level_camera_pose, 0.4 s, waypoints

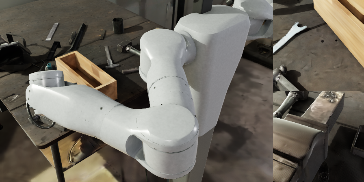R 350 567 1218, -73 58 35, 44 1 90, 81. L -256 568 708, -23 61 76, 97 4 26, 83. Camera 1107, 0 62 79, 100 0 0
R588642554427558535544501590081 L436642427477561576597504526083

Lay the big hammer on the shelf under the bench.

L434640439492564577597521493083
